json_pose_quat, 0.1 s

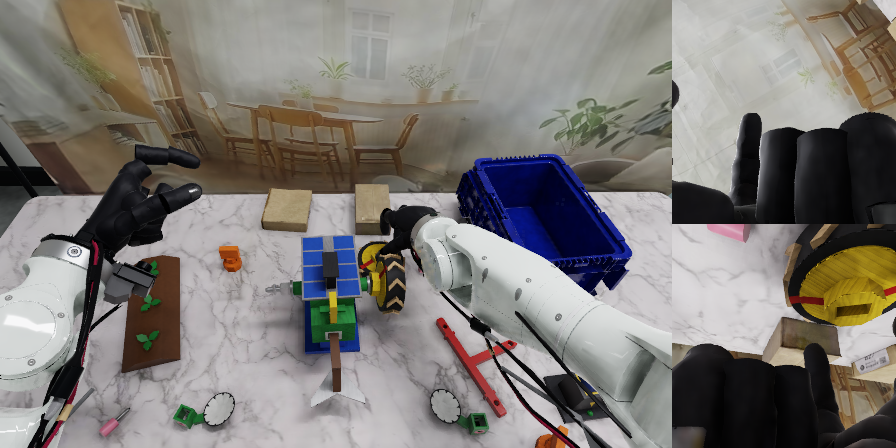R 625 -122 70, 4 51 -86, -97 23 9, 57, tips -34 -119 203, -20 -190 200, -30 -137 94, -13 -136 82, 2 -128 80. L 478 166 364, 28 -96 9, 95 26 -17, 55, tips -49 132 191, -36 193 188, -29 139 86, -18 136 76, 1 130 70. Camera 86 -10 715, 68 0 -73, -1 -100 0
{"right": {"position": [0.625, -0.122, 0.070], "rotation": [0.178, -0.589, 0.763, 0.197], "gripper": 0.057, "thumb": [-0.034, -0.119, 0.203], "index": [-0.020, -0.190, 0.200], "middle": [-0.030, -0.137, 0.094], "ring": [-0.013, -0.136, 0.082], "little": [0.002, -0.128, 0.080]}, "left": {"position": [0.478, 0.166, 0.364], "rotation": [0.549, 0.356, 0.575, -0.492], "gripper": 0.055, "thumb": [-0.049, 0.132, 0.191], "index": [-0.036, 0.193, 0.188], "middle": [-0.029, 0.139, 0.086], "ring": [-0.018, 0.136, 0.076], "little": [0.001, 0.130, 0.070]}}

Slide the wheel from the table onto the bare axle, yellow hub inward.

{"right": {"position": [0.624, -0.116, 0.046], "rotation": [0.175, -0.589, 0.763, 0.198], "gripper": 0.060, "thumb": [-0.033, -0.119, 0.203]}, "left": {"gripper": 0.057, "thumb": [-0.048, 0.132, 0.191], "index": [-0.036, 0.192, 0.188]}}
